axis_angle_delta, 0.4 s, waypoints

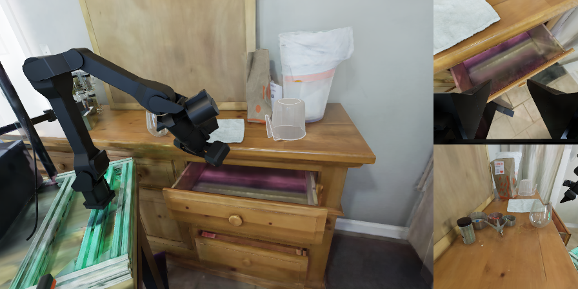R 110 -333 22, 42 -32 -85, -60 -80 0, 63. Camera -422 -465 351, 87 18 -46, 16 -98 -10

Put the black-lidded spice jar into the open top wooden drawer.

position: 1.7 2.1 4.8; rotation: -0.18 -0.27 -0.95 9.3; gripper: 6.3
